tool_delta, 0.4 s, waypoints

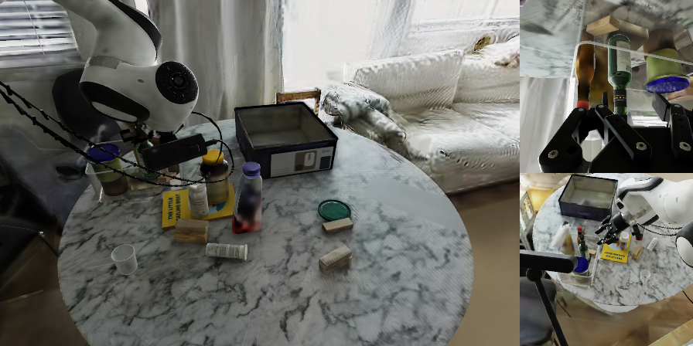R -281 385 698, -44 66 61, -81 0 -58, 62. Camera 566, 0 57 82, 100 -1 0

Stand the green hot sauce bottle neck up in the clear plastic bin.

done
